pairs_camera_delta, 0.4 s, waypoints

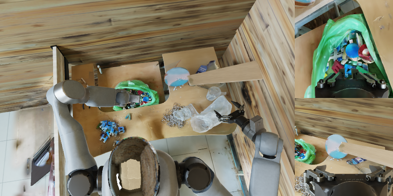R 392 40 1041, -35 -50 79, 89 -45 11, 103. L -63 -9 1383, 29 -2 96, -10 99 6, 16. Camera 1345, 0 -35 -94

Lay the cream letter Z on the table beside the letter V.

L: position x=+25 y=-5 z=+9 rotation rx=+9.8 ry=+9.6 rz=+10.9 grip=+1
